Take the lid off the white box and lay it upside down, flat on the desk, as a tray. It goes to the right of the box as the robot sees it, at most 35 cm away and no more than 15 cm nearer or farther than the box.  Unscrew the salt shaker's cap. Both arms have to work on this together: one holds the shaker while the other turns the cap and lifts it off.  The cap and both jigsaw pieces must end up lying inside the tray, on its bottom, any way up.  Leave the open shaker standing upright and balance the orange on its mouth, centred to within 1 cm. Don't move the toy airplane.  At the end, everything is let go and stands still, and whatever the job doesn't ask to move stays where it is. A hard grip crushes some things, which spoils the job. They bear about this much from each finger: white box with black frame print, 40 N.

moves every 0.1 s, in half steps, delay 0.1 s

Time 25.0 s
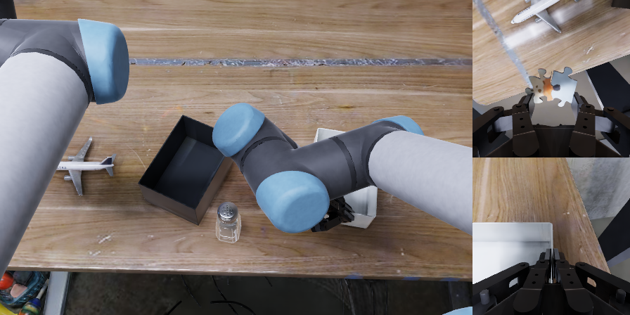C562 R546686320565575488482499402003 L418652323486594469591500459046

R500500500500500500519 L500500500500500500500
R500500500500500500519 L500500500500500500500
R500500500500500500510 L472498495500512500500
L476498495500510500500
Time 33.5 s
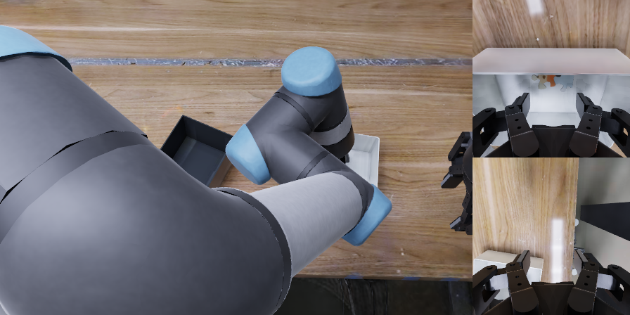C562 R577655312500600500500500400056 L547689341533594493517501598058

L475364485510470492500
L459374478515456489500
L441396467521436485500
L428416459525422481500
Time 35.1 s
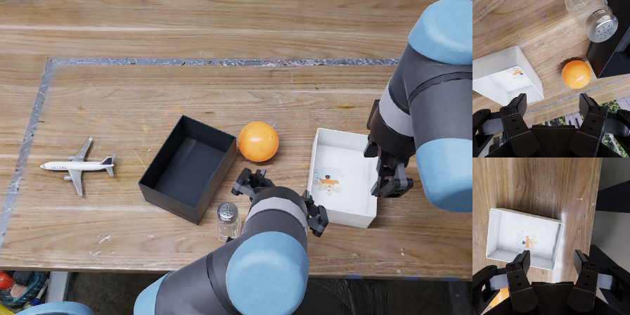C562 R547654326500600500505500400056 L515662322512571569408481535066

R357498566500494500500 L418492454537400476500
R392498549 L416492454537400476500
R428498533 L420492454537404478500
R457498520 L424490457535408478500
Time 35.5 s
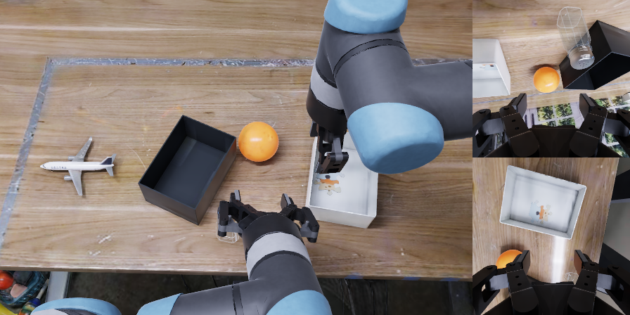C562 R529654334500600500507500400056 L506662317489563577401487497066

R477498511 L436490463531422481500
R490498506 L445488470527436485500
R496500504 L463488478521454489500
L479490487514472493500
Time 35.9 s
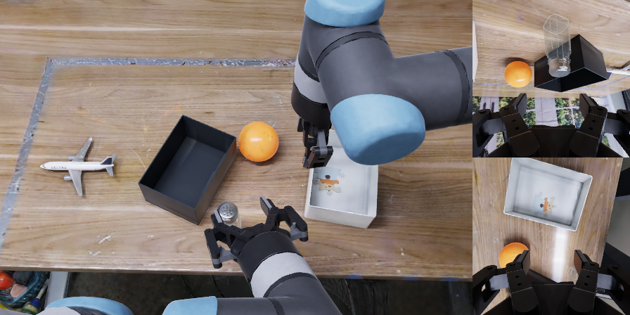C562 R525654336500600500508500400056 L499662313469556577406496465066

L490492494508486496500
L496496498504494498500
hold
hold
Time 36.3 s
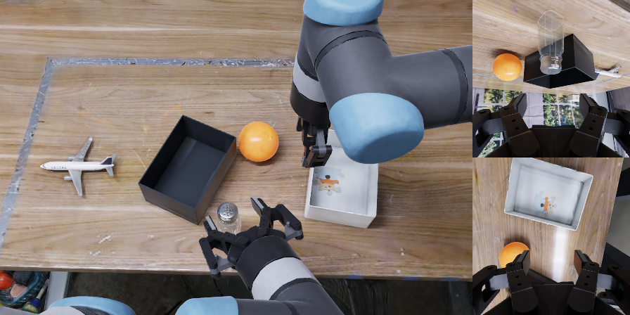C562 R525654336500600500508500400056 L496661312464553576410499457066

L504498500
L504498500
L504498500
L504498500
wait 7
R486502489 L498514502
R471504481 L498528502
R434510455 L496564502
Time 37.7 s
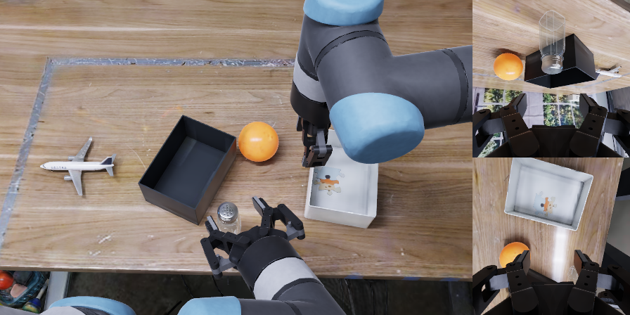C562 R525654336500600500508500400056 L497661312464553577410500457066

R399516431 L494596504
R372524412 L492618506500498500500
R356530400 L490630510
R362540402 L485622515
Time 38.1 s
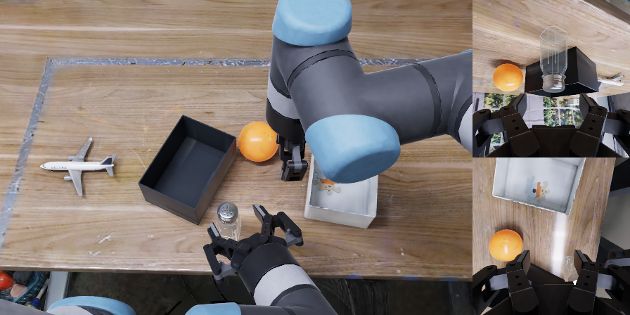C562 R515656330500600500508500400056 L497671312464553577410500457066

R372550408 L481612521
R401550428 L479594523
R426548445 L479578525
R454536464 L481558521
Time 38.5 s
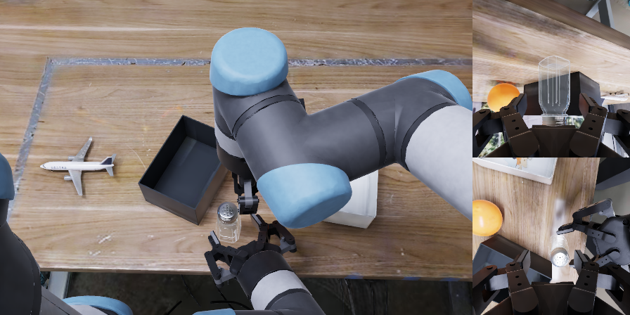C562 R500660320500600500508500400056 L496685314464553576410500457066

R473524477 L483542515
R487516487 L487528511
R492510492 L490516506
R496508494 L492510504500498502464
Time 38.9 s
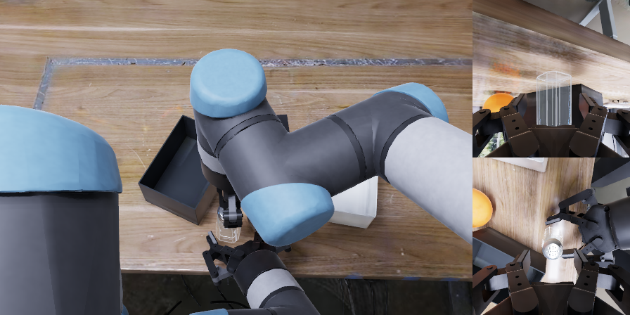C562 R495663317500600500508500400056 L495690316464553576410500457066

R496506494 L492504502500498502464
R498504494 L492502502500498502464
R498504496 L494502502
R498504496 L494500502500500500475
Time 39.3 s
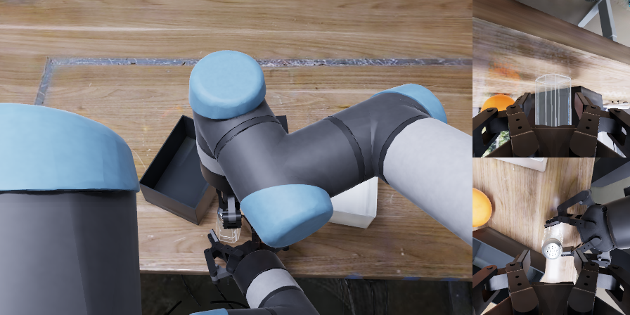C562 R495664317500600500508500400056 L495691316463553576410500456050

R498504496 L496500502500500500485
R498504496 L496500502500500500485
R498504496 L494500502500500500485
R498504496 L494500502
